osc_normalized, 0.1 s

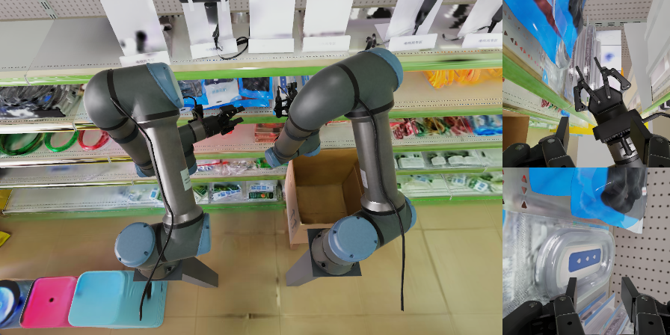R 670 -196 82, 88 13 -46, 46 6 89, 42. L 517 10 129, 51 -85 -15, 7 -13 99, 58. Camera -154 -33 953, 46 1 -89, -2 -100 -2

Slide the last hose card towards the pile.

[0.003, 0.002, -0.003, 0.000, 0.000, 0.000, 0.02, 0.000, 0.000, 0.000, 0.000, 0.000, 0.000, -0.31]
